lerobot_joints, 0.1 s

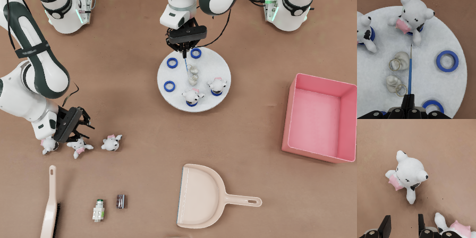R joints 10 23 3 -120 43 146 -84, 583 -337 96, 8 43 -90, 88 -46 -14, 38. L joints -27 12 -38 -122 29 132 -95, 304 32 192, 24 3 -97, 20 -98 2, 3. Camera 871 32 1047, -34 -2 -94, 0 100 -2
{"right_j1.pos": 9.6, "right_j2.pos": 23.5, "right_j3.pos": 2.9, "right_j4.pos": -120.5, "right_j5.pos": 43.3, "right_j6.pos": 145.9, "right_j7.pos": -84.4, "right_grip.pos": 42, "left_j1.pos": -26.8, "left_j2.pos": 12.4, "left_j3.pos": -38.1, "left_j4.pos": -122.3, "left_j5.pos": 29.3, "left_j6.pos": 132.4, "left_j7.pos": -95.0, "left_grip.pos": 4}

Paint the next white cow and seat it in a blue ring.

{"right_j1.pos": 8.2, "right_j2.pos": 25.2, "right_j3.pos": 4.4, "right_j4.pos": -119.2, "right_j5.pos": 43.8, "right_j6.pos": 146.6, "right_j7.pos": -85.5, "right_grip.pos": 43, "left_j1.pos": -35.6, "left_j2.pos": 27.3, "left_j3.pos": -33.2, "left_j4.pos": -103.9, "left_j5.pos": 33.9, "left_j6.pos": 120.0, "left_j7.pos": -116.1, "left_grip.pos": 0}
